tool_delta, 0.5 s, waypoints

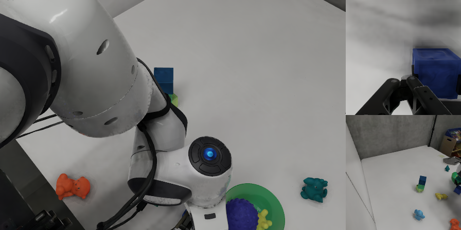R 59 796 215, 0 100 0, 57 0 82, 48. Camera 831, 0 84 54, 100 0 0

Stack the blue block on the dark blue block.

R509507437500500492459
